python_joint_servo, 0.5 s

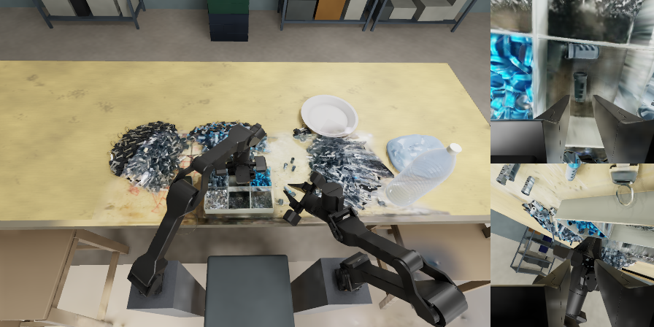R joints 25 62 16 22 -15 150, 274 -134 113, 69 60 -41, -72 59 -36, 23. L joints -37 139 123 -75 -1 137, 375 32 33, -1 3 -100, -11 99 4, 22. Camera -121 38 908, 53 -3 -85, -2 -100 2
right.servo_j([0.430, 1.090, 0.272, 0.383, -0.254, 2.623])
right.gripper.move(0.023)
left.servo_j([-0.650, 2.434, 2.145, -1.308, -0.022, 2.386])
left.gripper.move(0.022)

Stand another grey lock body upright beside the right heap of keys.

right.servo_j([0.426, 1.087, 0.292, 0.354, -0.263, 2.624])
right.gripper.move(0.024)
left.servo_j([-0.640, 2.427, 2.067, -1.227, 0.004, 2.378])
left.gripper.move(0.006)
